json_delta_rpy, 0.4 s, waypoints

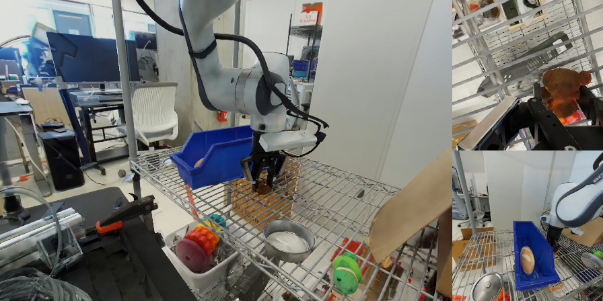R 665 145 13, 1 -1 -100, -97 24 -1, 43. Camera 231 -254 333, 56 75 -35, 80 -59 3

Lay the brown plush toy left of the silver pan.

{"arm": {"position": {"x": -8.3, "y": -8.2, "z": 35.1}, "rotation": {"roll": 0.1, "pitch": 0.2, "yaw": -2.3}, "grip": 0.04}}
